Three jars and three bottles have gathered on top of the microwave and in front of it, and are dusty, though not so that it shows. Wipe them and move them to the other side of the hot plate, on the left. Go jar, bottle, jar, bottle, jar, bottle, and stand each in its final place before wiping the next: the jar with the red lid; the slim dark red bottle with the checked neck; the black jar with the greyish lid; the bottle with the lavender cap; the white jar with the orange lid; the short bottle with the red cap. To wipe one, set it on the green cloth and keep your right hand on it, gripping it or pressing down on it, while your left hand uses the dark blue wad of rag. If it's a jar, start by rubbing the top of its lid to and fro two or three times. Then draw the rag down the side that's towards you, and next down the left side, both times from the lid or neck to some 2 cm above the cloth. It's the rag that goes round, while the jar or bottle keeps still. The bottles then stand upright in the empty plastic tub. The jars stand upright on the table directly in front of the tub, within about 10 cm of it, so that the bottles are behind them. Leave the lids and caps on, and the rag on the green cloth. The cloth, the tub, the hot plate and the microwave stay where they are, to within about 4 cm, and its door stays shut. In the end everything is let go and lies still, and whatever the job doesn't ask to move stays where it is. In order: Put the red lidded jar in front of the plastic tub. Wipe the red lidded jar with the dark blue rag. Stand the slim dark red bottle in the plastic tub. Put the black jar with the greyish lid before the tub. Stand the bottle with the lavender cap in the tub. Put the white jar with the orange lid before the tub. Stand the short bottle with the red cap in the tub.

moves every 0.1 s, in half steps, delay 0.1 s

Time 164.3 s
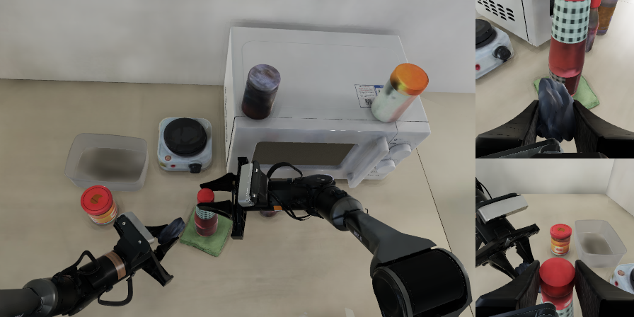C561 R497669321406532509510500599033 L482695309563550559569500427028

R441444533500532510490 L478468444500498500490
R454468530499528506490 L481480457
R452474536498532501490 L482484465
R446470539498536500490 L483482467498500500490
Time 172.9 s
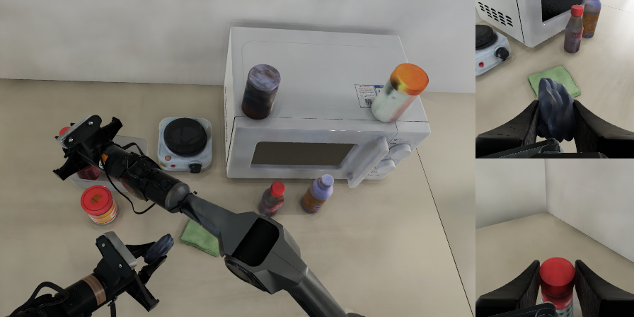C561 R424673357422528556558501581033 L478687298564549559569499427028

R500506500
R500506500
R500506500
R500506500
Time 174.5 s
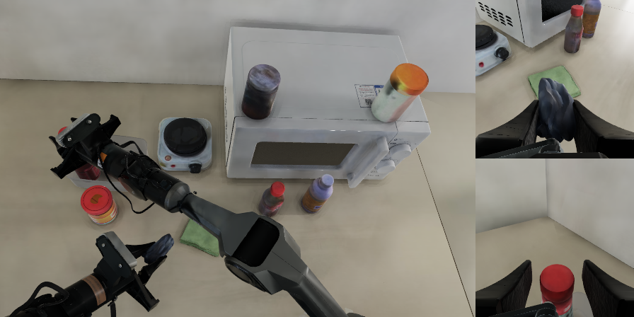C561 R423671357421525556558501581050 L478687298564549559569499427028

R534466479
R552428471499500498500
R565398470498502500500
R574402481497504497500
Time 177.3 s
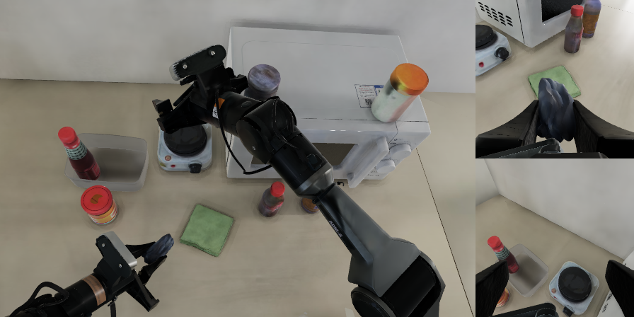C561 R487629354448555565579503561098 L478687298564549559569499427028

R586470510494518492500
R594468510494520492500
R597474508494520492500
R595480508494518492500
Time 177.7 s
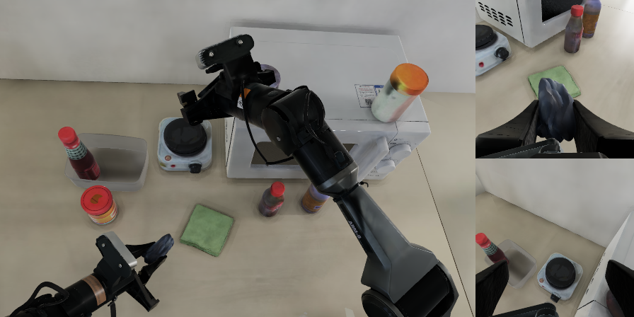C561 R500625355455559567584502554098 L478687298564549559569499427028

R593486507494518492500
R589490507493518494500
R565492505495512495500
R555494503495510497500
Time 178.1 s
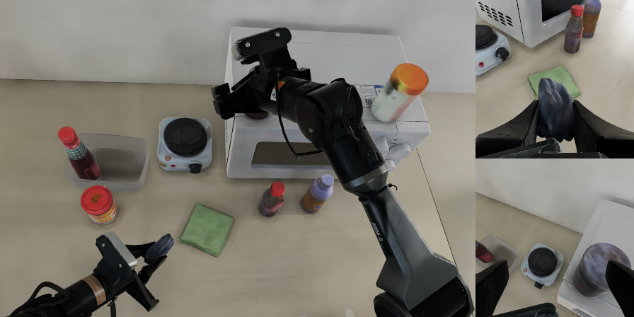C561 R514623356464563569589501546098 L478687298564549559569499427028

R549496503495508497500
R549498503494510499500
R543496502496508499500
R528496503
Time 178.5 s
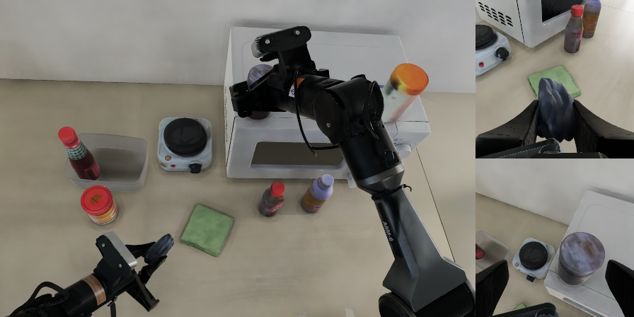C561 R521623356468566568591501542098 L478687298564549559569499427028

R524496502499504498500
R524498504
R526498502499506498500
R526496504498506500500
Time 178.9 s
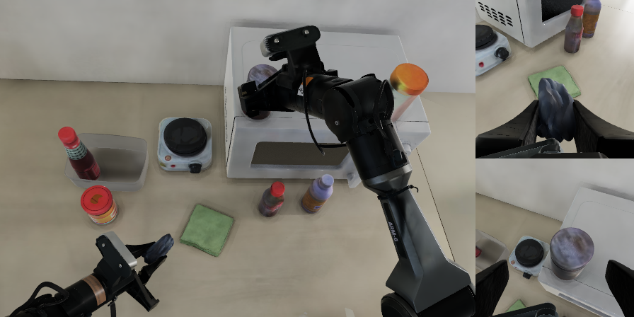C561 R525623356470567568592501540098 L478687298564549559569499427028

R524496502498506500500
R526496502498506500500
R520494503
R514494503
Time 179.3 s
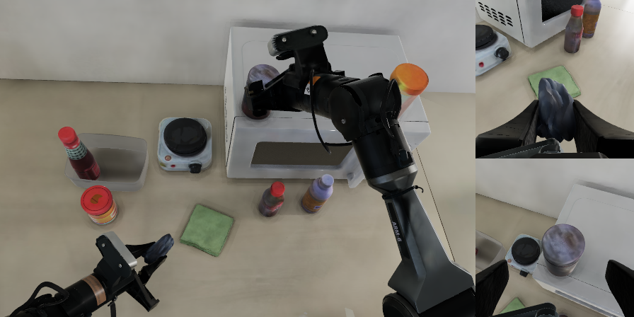C561 R527623356472568567592501538098 L478687298564549559569499427028

R510494502
R508496502
R507496504
R507496504
R506496501
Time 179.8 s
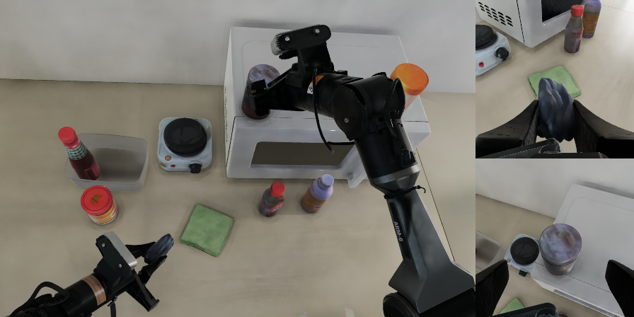C561 R528622356472568568593501538098 L478687298564549559569499427028

hold
hold
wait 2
R497510512498500500500
R493518523497500497500
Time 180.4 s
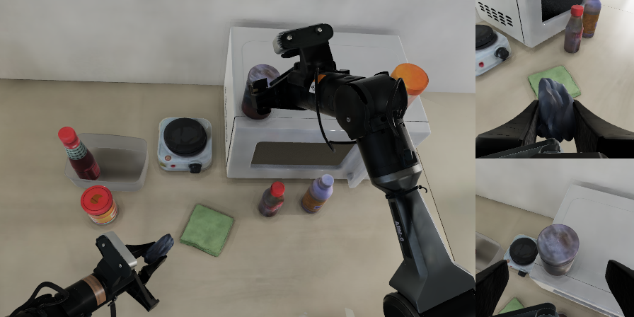C561 R529622356472568568593501537098 L478687298564549559569499427028

R487532538493500496500
R483548547491500496500
R482554549489500495500
R483552547489500495500
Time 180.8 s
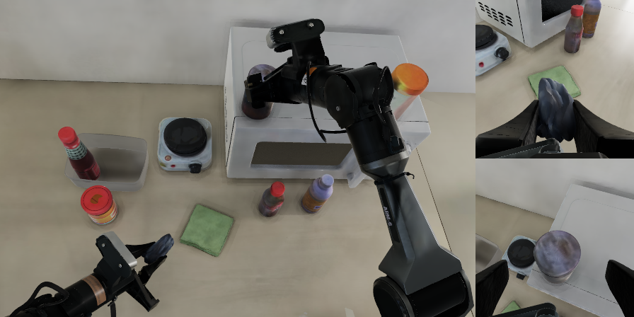C561 R527625361473570566593501537098 L478687298564549559569499427028

R485542540493500496500
R487536530493500496500
R491526520
R493518513
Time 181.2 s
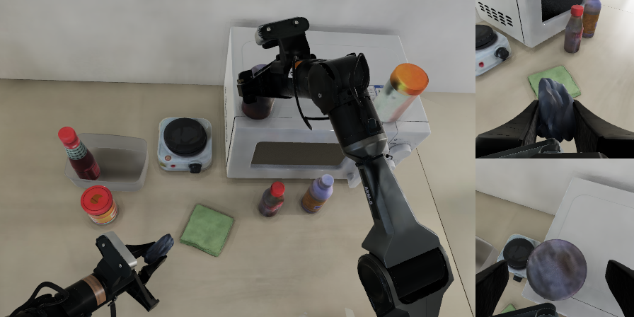C561 R525631367474573563593500537098 L478687298564549559569499427028

R496514507
R497510505
R497510503498500500460
R497510503498500500460
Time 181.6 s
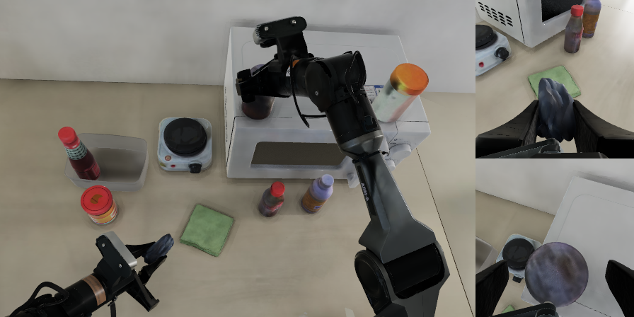C561 R525632368475573563593500537091 L478687298564549559569499427028

R497510503498500500460
R497510503498500500460
R497510503498500500460
R498508501498500500460
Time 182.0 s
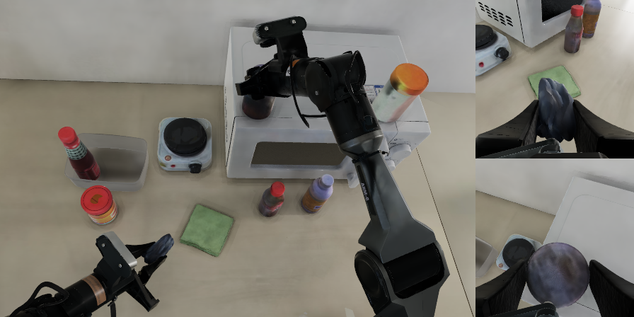C561 R524632368475573563593500537062 L478687298564549559569499427028

R498508501498500500460
R500508502
R500508502
R500506502
R500506502
R500478500508500502490
R500448500515500506490
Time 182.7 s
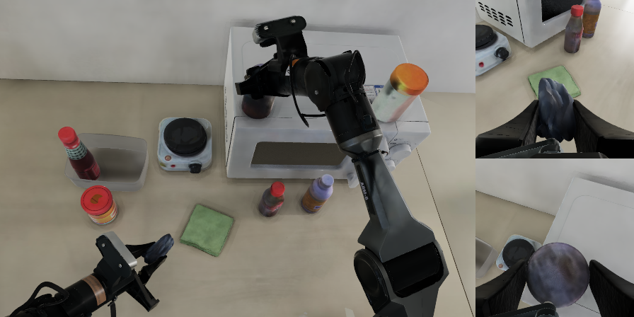C561 R524632368474573563593500537062 L478687298564549559569499427028

R500452500515500506490
R500456500513500505490
R500456498513500505490
R500456498513500505490
R500456498513500505490
R500456498513500505490
R500458500513500505490
R500462498511500505490
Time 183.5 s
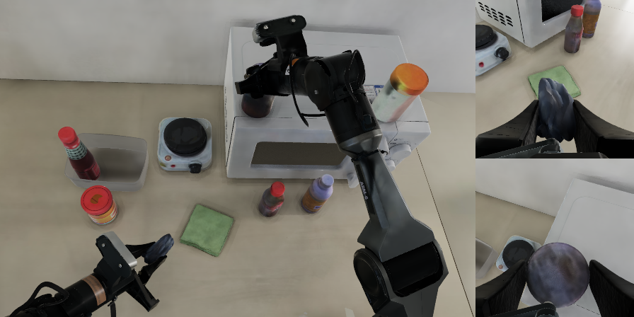C561 R524631369474573564593500537062 L478687298564549559569499427028

R501468496509500504490
R501480496506500501490
R500492498
hold
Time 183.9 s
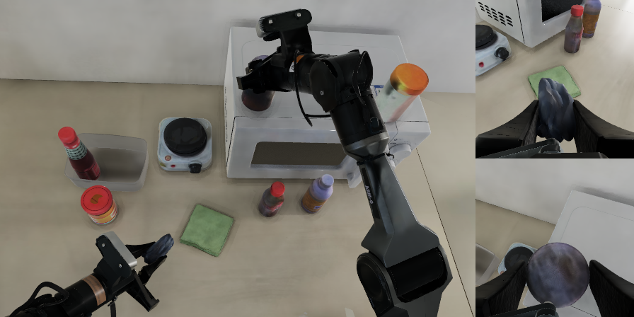C561 R524627368473569567593500537062 L478687298564549559569499427028

hold
hold
R496490483500496500490
R494478464500492500490
R492480438500488500490
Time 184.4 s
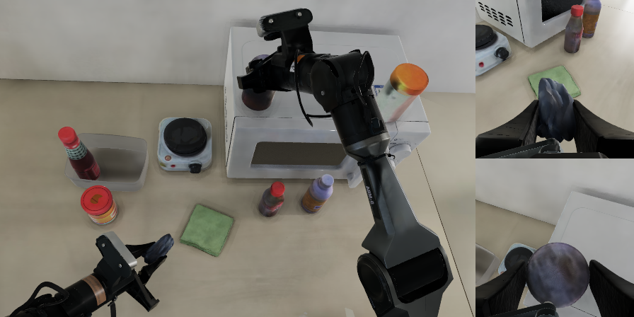C561 R524626368472568568593500537062 L478687298564549559569499427028

R488492419499482498490
R482510411495478497490
R479520413495474497490
R476528420493468496490
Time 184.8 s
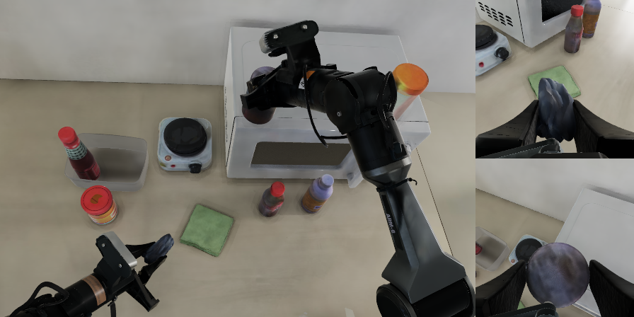C561 R523623355467568565589500545062 L478687298564549559569499427028

R473536424491464494490
R466546436490458491490
R461556446488454491490
R461568456490450491490
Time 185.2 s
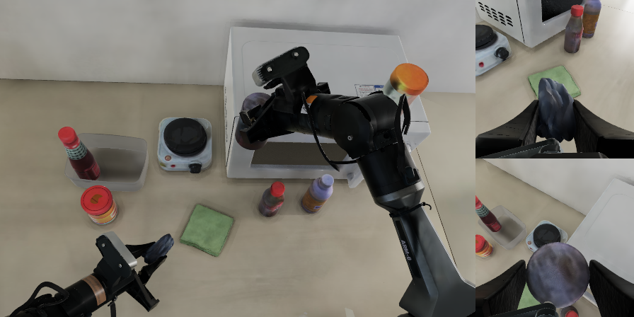C561 R519627344457571556579499562062 L478687298564549559569499427028

R462576460493448494490
R467580466495448497490
R471580473498450500490
R473574477498450500490
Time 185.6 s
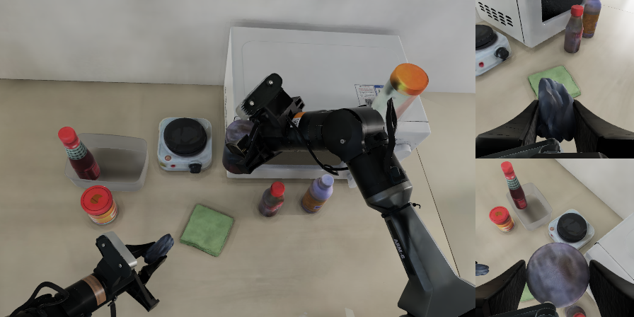C561 R514638337446574539558499582062 L478687298564549559569499427028

R472572479496450499490
R473574477494450499490
R472580469492450500490
R472586463490450500490
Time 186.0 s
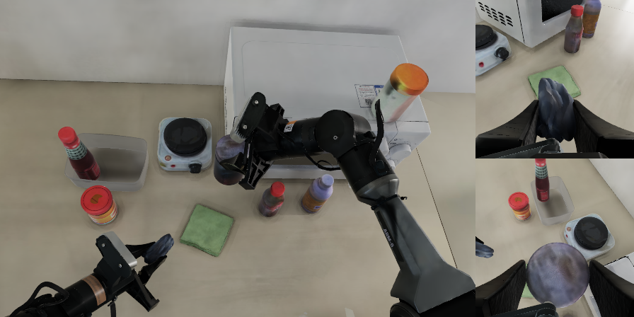C561 R509647335437574526534496594062 L478687298564549559569499427028

R471590458490452500490
R471590458492454500490 L499498514500498500490
R469590456492458500490 L497496528502494500490
R469590456492460500490 L495492548502490500490
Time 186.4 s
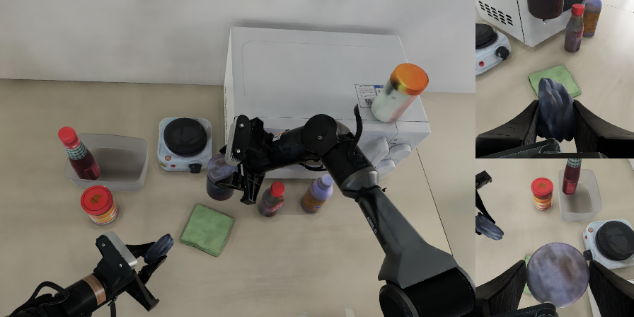C561 R506660331434575510510496599062 L477688298563550560569499428028

R467588455491460502490 L497484563502490499490
R469588456491458502490 L496482571503490497490
R471584456491458502490 L497482567503492497490
R480562462489468502490 L499486547
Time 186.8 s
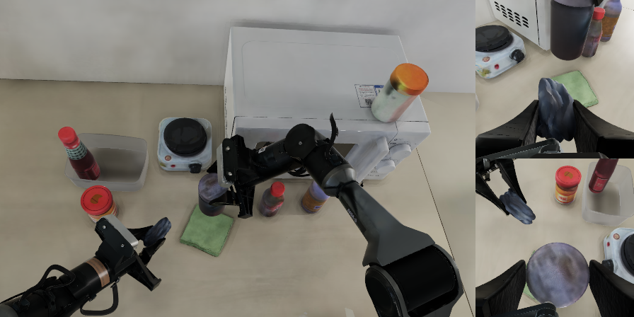C561 R502673326434575497490495599062 L476687308559550564574499432028

R485556466489472502490 L500488537
R487552468489474502490 L499490529502498499490
R487550466487474501490 L500488527
R490546465487476501490 L500488525500498498490
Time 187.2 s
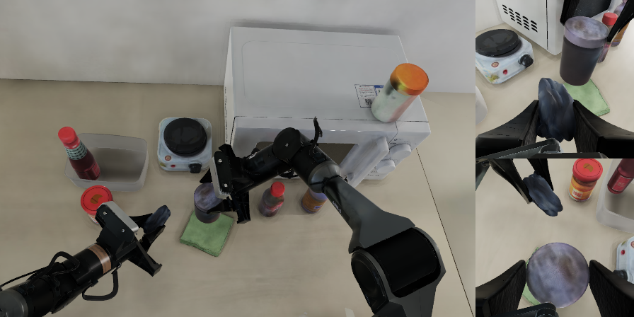C561 R500682325436576489476494597062 L475686313558550565575499434028

R493530468487482503490 L500490518
R493524470487486503490 L502494511
R495522470485490503490 L501496506
R495524470485490503490 L501496506
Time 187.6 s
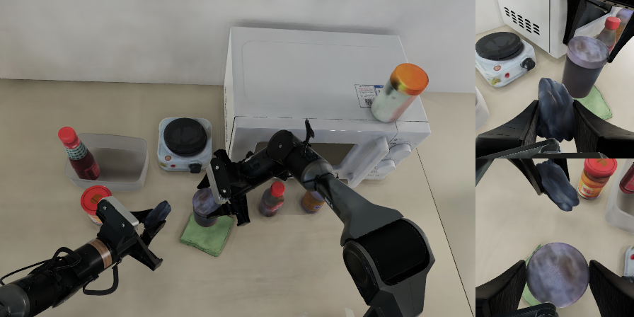C561 R500686324437576485470494595062 L476685315558549565575499434028

R495524470485492503490 L498494508
R495526470485492503490 L498494508
R497528470485492503490 L499496506
R497524470485494503490
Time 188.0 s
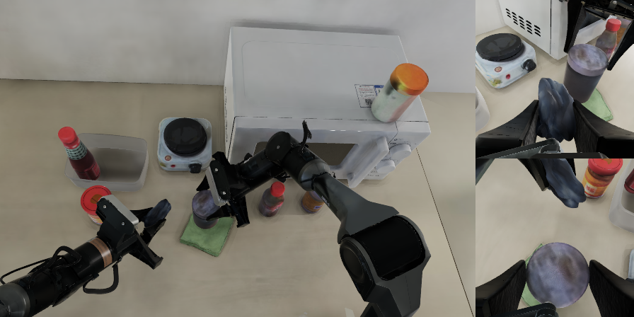C561 R500688324437576483468494595062 L476685316558549565575498434028

R497518470485494501490
R496512472485496501490
R496510472485496503490
R496510472485496503490
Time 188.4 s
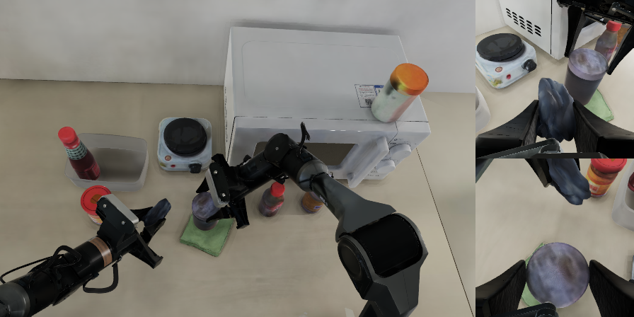C561 R500690324437576483467495594062 L476685316558549565576499434028

R498510473487496503490
R498506475487494501490
R498502481492494500490
R499500487496496501490
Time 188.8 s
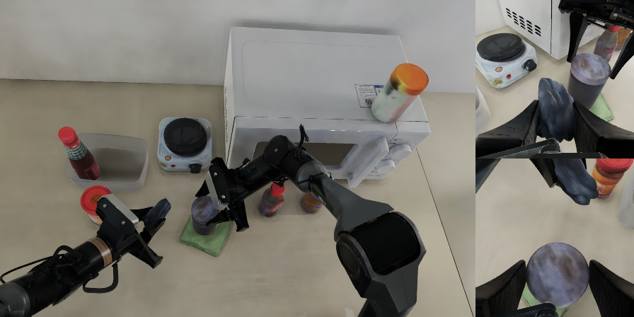C561 R499691321437575479466499594062 L476685316558549565576499434028

R499498496
hold
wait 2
R500508500 L527494500500508502490
R500516500 L554488498497516505490
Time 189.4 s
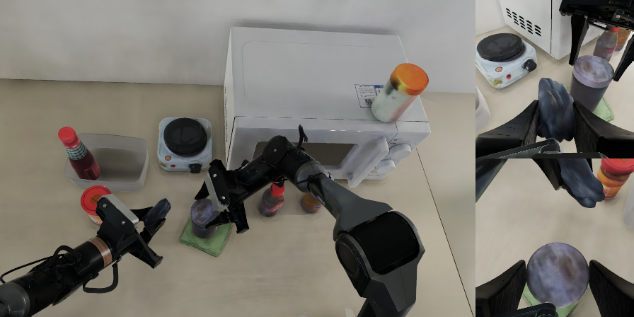C561 R499691320437574477465500594062 L476685316558549565575499434028

R500518500 L578490502496522507490
R501518502 L588496502494526509490
R501514506 L582502503494526507490
R503518505501502496490 L578516508492526508490
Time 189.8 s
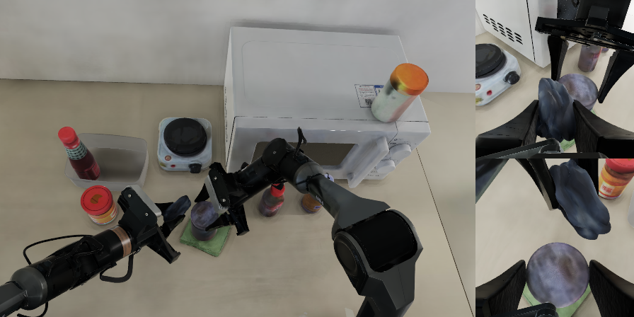C561 R499693320437574476464500593062 L487683318563552558568500426028

R507524504 L577530512492528508490
R507522504499502496490 L557528509494522507490
R508522502499502494490 L536528502497516505490
R508528500499500494490 L523528499498514501490
